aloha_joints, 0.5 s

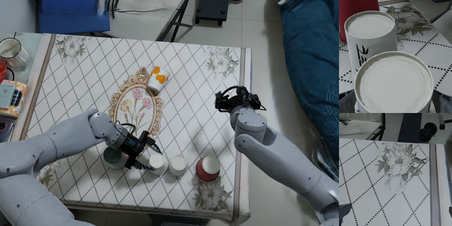R joints -53 -43 33 -113 90 26 -59, 514 -140 183, 76 4 -65, 5 -100 0, 81. L joints 20 -35 26 -84 -43 -27 -52, 279 108 66, -29 -78 -56, -94 35 0, 60. Camera 92 44 1095, 34 3 -94, 8 -100 0
[0.351, -0.616, 0.456, -1.470, -0.746, -0.478, -0.908, 0.72, -0.927, -0.743, 0.577, -1.964, 1.563, 0.461, -1.037, 0.98]

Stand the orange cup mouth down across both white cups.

[0.329, -0.592, 0.453, -1.489, -0.760, -0.469, -0.937, 0.92, -0.927, -0.743, 0.577, -1.964, 1.563, 0.461, -1.037, 1.00]
